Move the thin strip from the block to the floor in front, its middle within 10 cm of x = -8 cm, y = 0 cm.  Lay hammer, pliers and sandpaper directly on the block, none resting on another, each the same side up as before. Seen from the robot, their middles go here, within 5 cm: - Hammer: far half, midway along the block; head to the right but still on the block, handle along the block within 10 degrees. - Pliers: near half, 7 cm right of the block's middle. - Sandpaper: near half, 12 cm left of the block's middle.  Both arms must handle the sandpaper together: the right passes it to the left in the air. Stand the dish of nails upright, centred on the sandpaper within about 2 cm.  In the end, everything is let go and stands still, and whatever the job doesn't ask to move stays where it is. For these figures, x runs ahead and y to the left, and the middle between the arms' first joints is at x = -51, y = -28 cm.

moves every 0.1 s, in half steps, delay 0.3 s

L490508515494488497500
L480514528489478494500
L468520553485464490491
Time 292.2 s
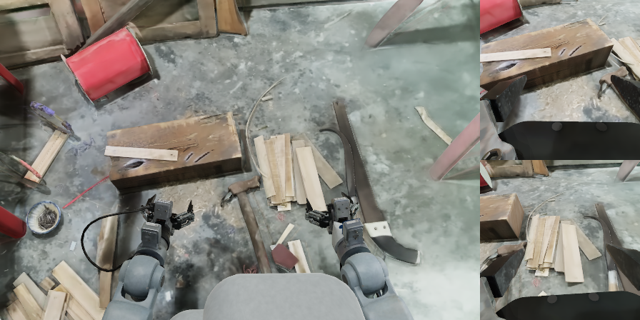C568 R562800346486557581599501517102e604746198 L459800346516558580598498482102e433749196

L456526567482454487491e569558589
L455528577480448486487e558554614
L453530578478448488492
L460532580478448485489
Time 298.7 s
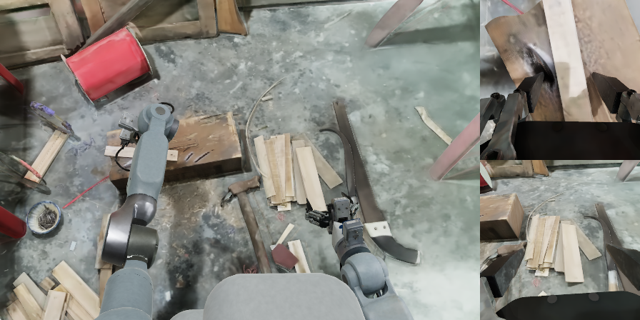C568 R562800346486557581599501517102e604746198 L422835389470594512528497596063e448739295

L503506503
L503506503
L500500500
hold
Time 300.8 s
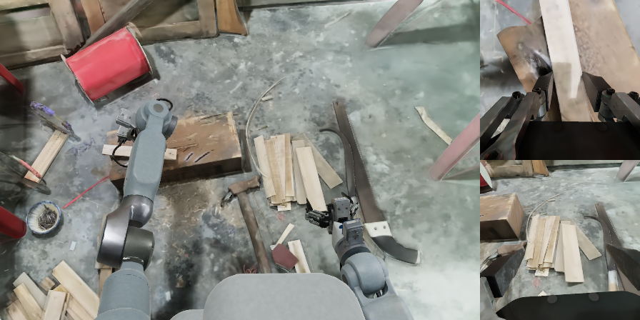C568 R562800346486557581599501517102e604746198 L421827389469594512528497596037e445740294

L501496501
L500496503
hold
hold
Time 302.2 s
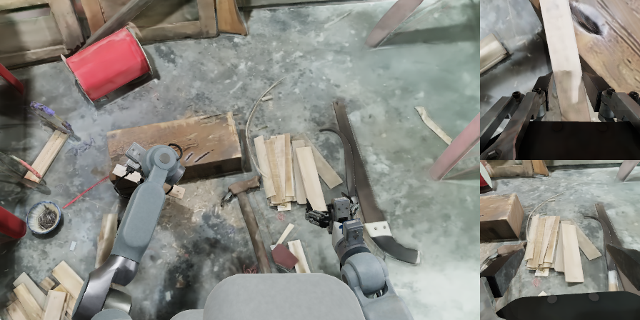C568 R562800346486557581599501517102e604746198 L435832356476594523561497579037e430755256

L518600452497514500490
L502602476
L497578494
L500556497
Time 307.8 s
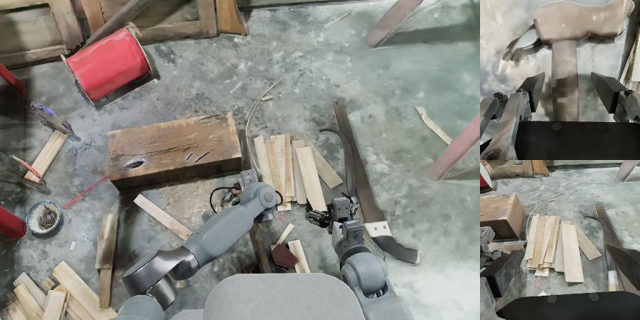C568 R562800346486557581599501517102e604746198 L510858356494597524596499527060e457755275

L504500501500502500460
L503500500500502500469
L503500500500502500469
L503500500500502500469
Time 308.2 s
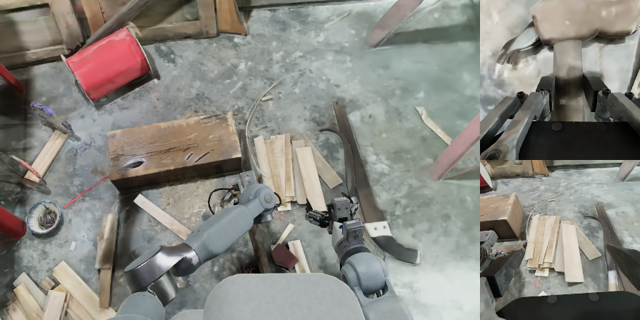C568 R562800346486557581599501517102e604746198 L509860356493597524596500528032e457754276

L503474500
L501448499
L504438504
L507442507e473490512
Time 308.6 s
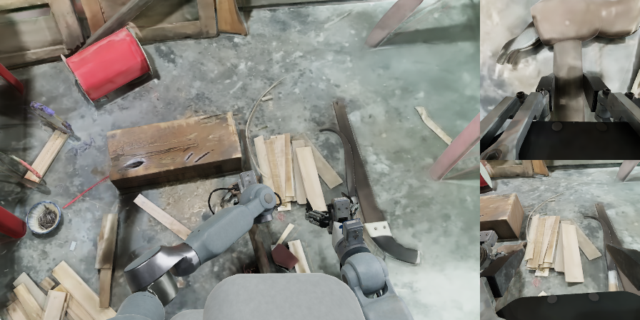C568 R562800346486557581599501517102e604746198 L509859355493597523596501527032e456754276

L507466504e483490514
L500482511
L500490508
L498494507
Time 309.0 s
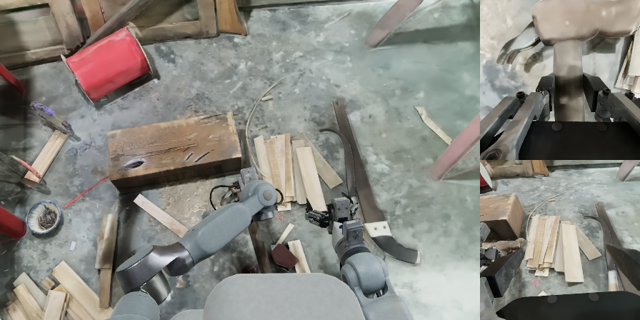C568 R562800346486557581599501517102e604746198 L509850354494597523596500526032e452753277

L498494507
L498494507
L500494506
L499496504
hold
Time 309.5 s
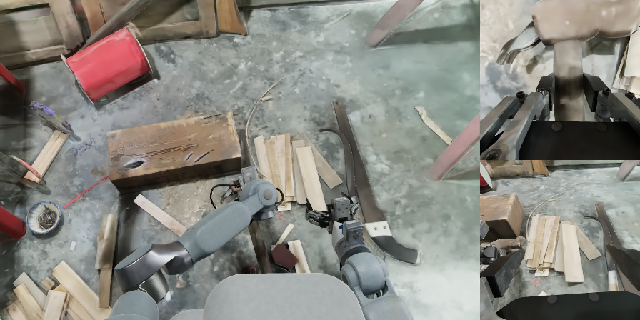C568 R562800346486557581599501517102e604746198 L509849355494597524596500526032e452753277

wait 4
L500472500
L500442500
L497410520501514499490
L489394538503528500490e443462544
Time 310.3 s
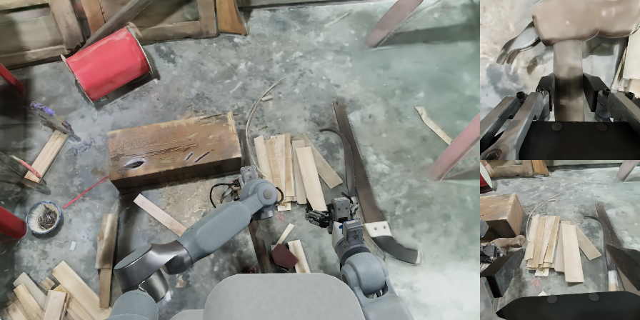C568 R562800346486557581599501517102e604746198 L508846355492597524596501527032e449752279

L472408563506540503490e428444561
L463432574508550506490
L461460569507552507490
L459474564504552507490e437418561
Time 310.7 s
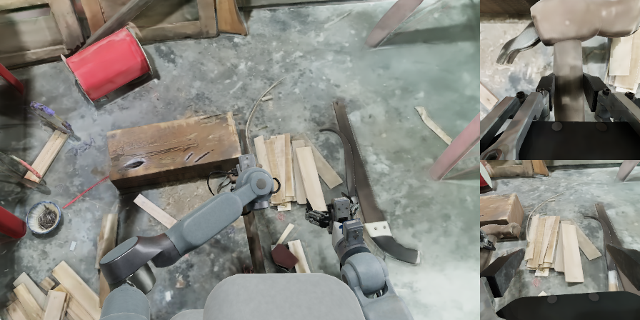C568 R562800346486557581599501517102e604746198 L506830362496597526599501510032e441746283

L458484566504550507490e435376588
L448486573507550510490
L441490577508550511490
L442496573505550511490e489384561
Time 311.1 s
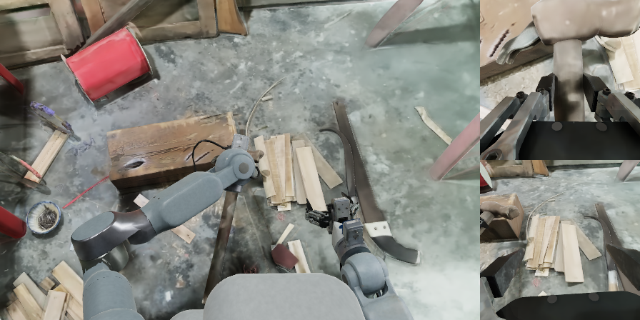C568 R562800346486557581599501517102e604746198 L500823377506595530595504469032e429727297

L439498573505550511490e502404548
L438496577505548511490
L444496574506548509490
L449496574506548509490
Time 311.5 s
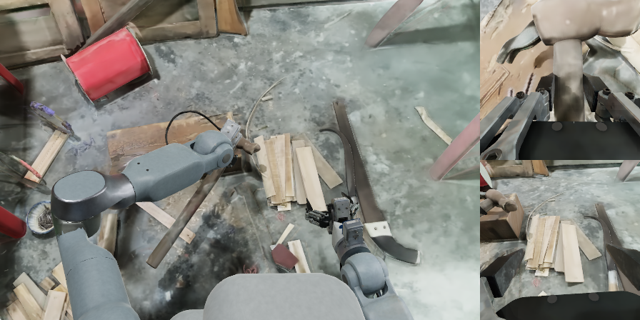C568 R562800346486557581599501517102e604746198 L494822388512595530579510439032e425708308

L445498575506548509490e542460529
L445498578506546509490e550478526
L441498580507546510490
L439500581508544509490
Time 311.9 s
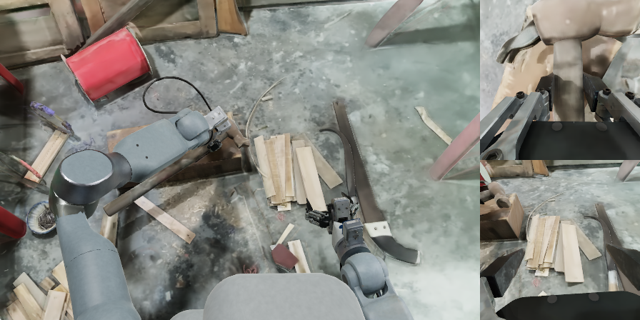C568 R562800346486557581599501517102e604746198 L486822401520594527547515413032e432699315

L452518554506524506490
L466536528503506506490
L484542507
L494538503
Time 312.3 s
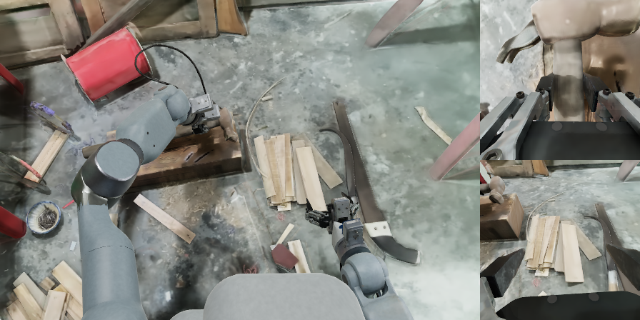C568 R562800346486557581599501517102e604746198 L480823413523594525523520405032e441701317

L493520504
L489506505
L491498506
L497500503
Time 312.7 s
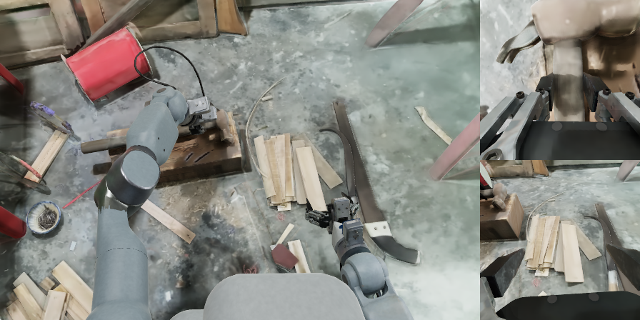C568 R562800346486557581599501517102e604746198 L479830413523594524521520404032e448708316

hold
hold
hold
hold
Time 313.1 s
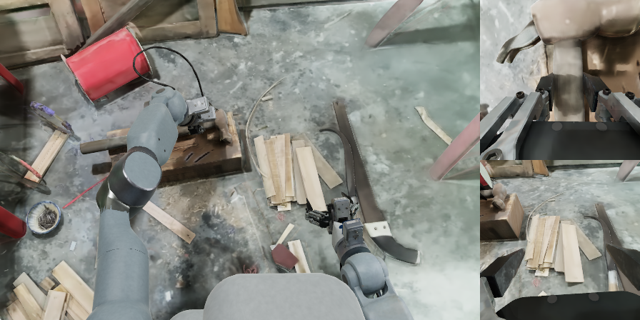C568 R562800346486557581599501517102e604746198 L478829413522594525522520404032e448709316

hold
hold
L500500500500500500525
L499500501500500500525
L499500501500500500522
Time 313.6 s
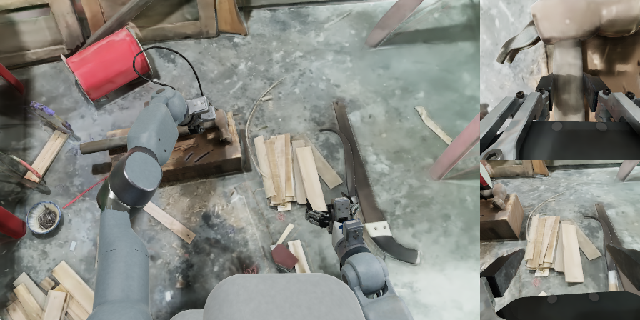C568 R562800346486557581599501517102e604746198 L478830413522594525522520404033e449709316

L500504497500500500507
L502504493
L499504496
L493500501
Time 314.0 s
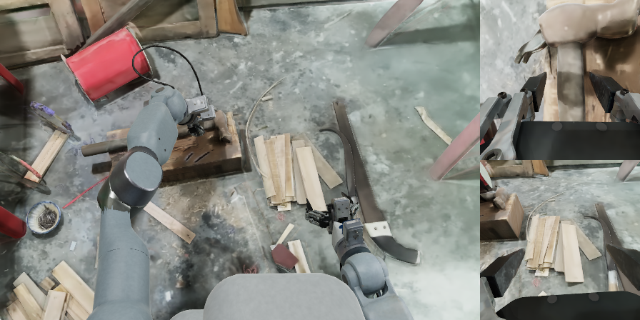C568 R562800346486557581599501517102e604746198 L478829414522594525522520405056e449709316

L496500501
L497474489
L489446480
L498424452500508500500
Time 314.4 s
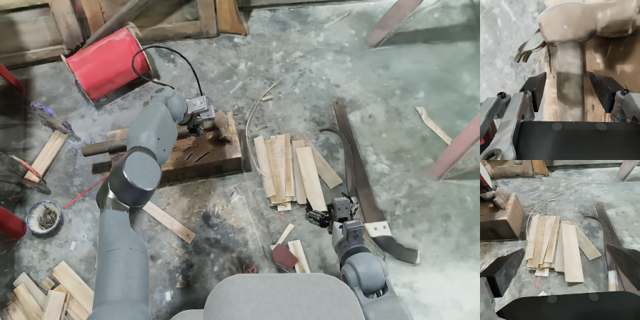C568 R562800346486557581599501517102e604746198 L478829413522594525522520405056e443704316

L520424420499516499500
L561470385497524497500
L580510378497528497500e451482481
L588538367494532497500e471510484
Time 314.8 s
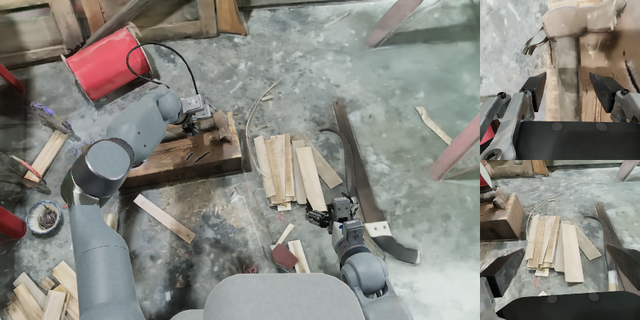C568 R562800346486557581599501517102e604746198 L477816404523594525517521404056e431694316

L584536374496528496500
L581534377497528497505
L578536377497528500505
L574538375497528500506
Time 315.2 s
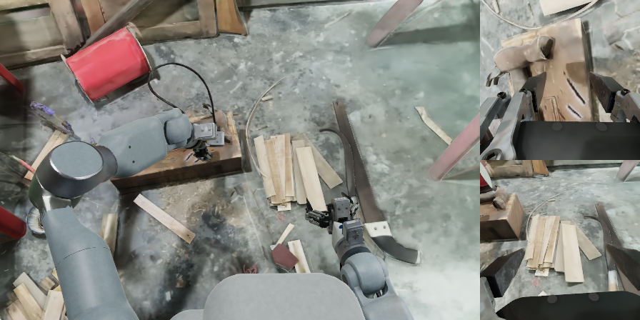C568 R562800346486557581599501517102e604746198 L494821380529594518497520402056e424690314

L578538374496530499500e507530499
L578538374496530499500e511538497
L581534377496528499500
L583532378497528497500
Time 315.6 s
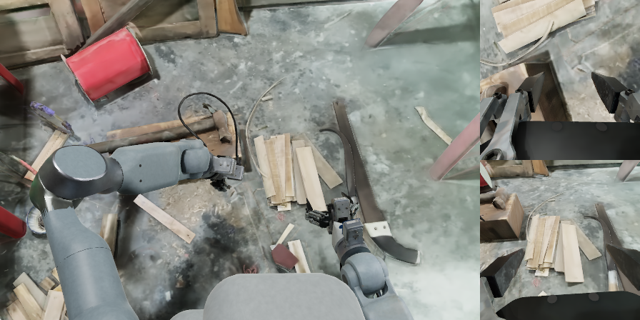C568 R562800346486557581599501517102e604746198 L506827359532594512480519404062e425692314

L580534378497528497500
L573538377497528500500
L574536378497528500500e541550499
L574534378497528500505e541558494
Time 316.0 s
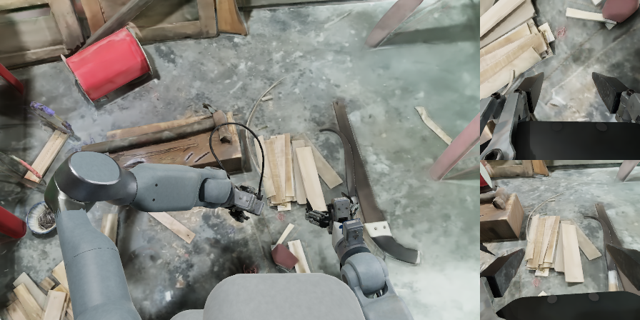C568 R562800346486557581599501517102e604746198 L524834333535594504460518410062e431700314

L576534377496528499505
L581532377497528497505
L576534380499528499500
L564534391497526500500e550564480
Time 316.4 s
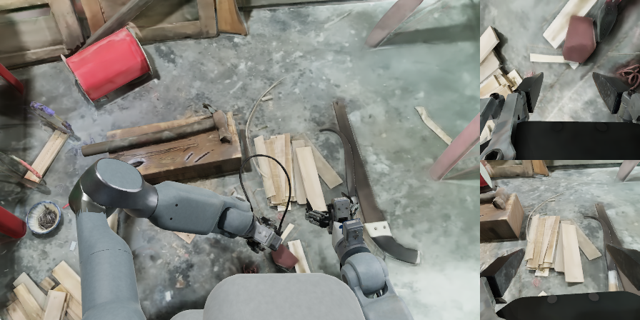C568 R562800346486557581599501517102e604746198 L537840312535594496445518419066e440708314

L558530405497524500500e540566472
L544522433497512500500
L533512454499508499500
L513508482
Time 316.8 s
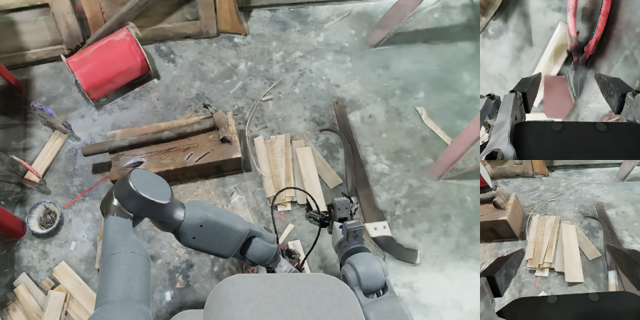C568 R562800346486557581599501517102e604746198 L551847288534593488429517431068e451718312

L503504494e496514490
Le493510493
hold
hold
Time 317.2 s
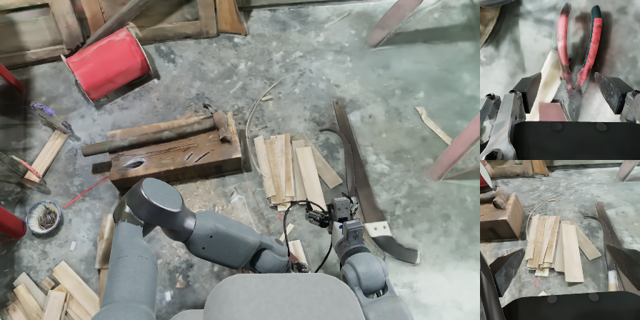C568 R562800346486557581599501517102e604746198 L554848284534593487427517434068e454722310

hold
hold
hold
L504514490500508500500
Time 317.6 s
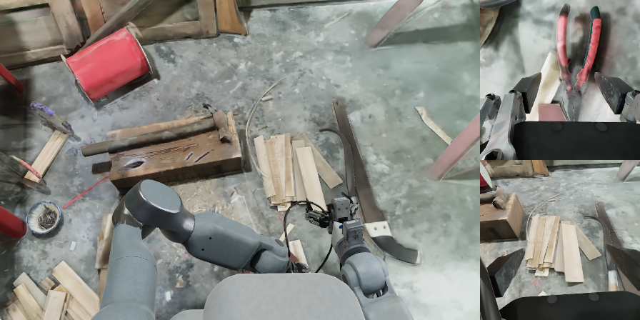C568 R562800346486557581599501517102e604746198 L554848284534593487427517434068e455723309

L510526479500514500500
L507540482501512501500
L502550490e501548466
L499548499e488552462
L499540496
L501520501499498499460
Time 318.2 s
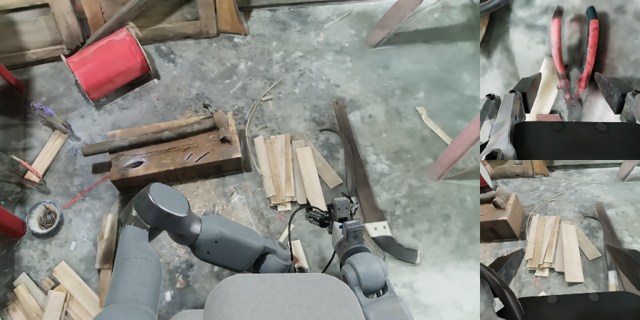C568 R562800346486557581599501517102e604746198 L555855282533593486422518440068e457726307

L501506501500500500460
L503502500500500500460
L501496499500500500460e500506494
L503496500500500500460
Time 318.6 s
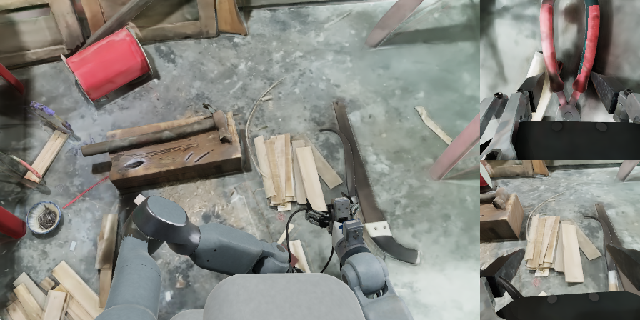C568 R562800346486557581599501517102e604746198 L555859282533593485424517438052e456732303

L503496500500500500460
L504470499
L504444499
L508436500e469486508
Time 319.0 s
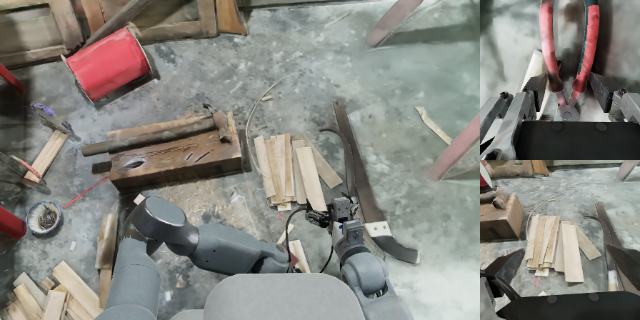C568 R562800346486557581599501517102e604746198 L554859282532594486424517438053e454731303

L510442502e467494501
L509464497
L510482493
L504494499
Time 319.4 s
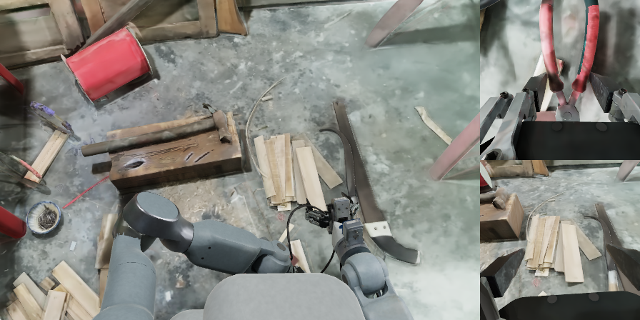C568 R562800346486557581599501517102e604746198 L554850282532594486423517438053e451730304

L503496503
L503496503
L504498501
hold
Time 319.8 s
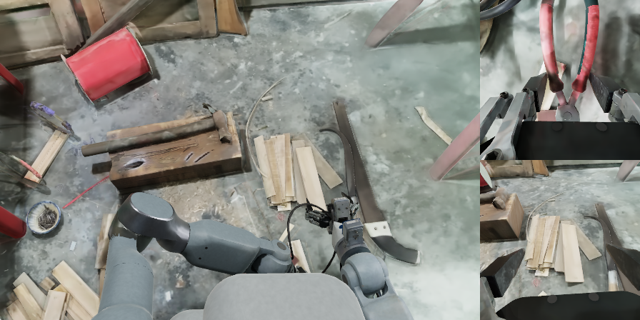C568 R562800346486557581599501517102e604746198 L555848281532593485424517438053e449730304

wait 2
L491476511499496499490
L481454524499494499490
L451450561500484500490
L431456587499476501490e411472494
L413468606499470501490e403474483
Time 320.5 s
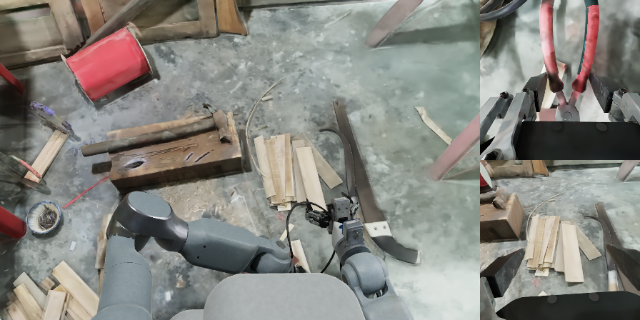C568 R562800346486557581599501517102e604746198 L553844283533593485425517436053e445728304

L416472609497468500490
L416474606497470500490
L413476609499470501490
L412478610499470501490
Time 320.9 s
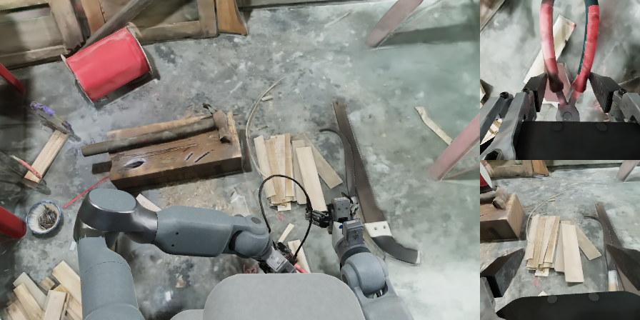C568 R562800346486557581599501517102e604746198 L538837302535593490438515423053e429721303

L410480612499470501490
L409480613499468501490e451482475
L408480612499468501490e457486475
L409480610497468500490
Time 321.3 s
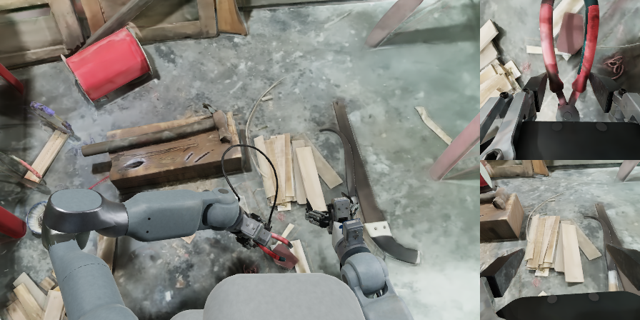C568 R562800346486557581599501517102e604746198 L519832327536593496457513411053e416715299

L409484607497470500490
L406480616499468501490
L403480616499468501490
L405480614499468501490
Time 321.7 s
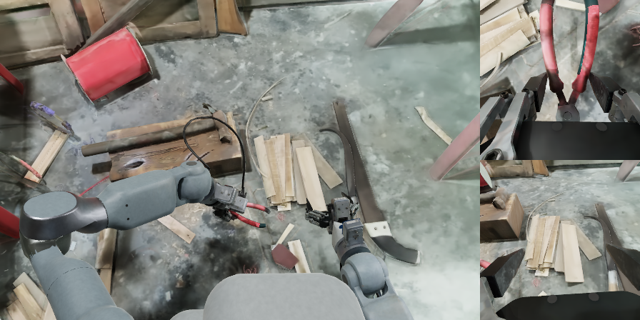C568 R562800346486557581599501517102e604746198 L502828348536593501477510403053e410712297

L402480614499468501490
L403480616499468501490e508502506
L403482616497468503490e520508512
L416496606499470501490
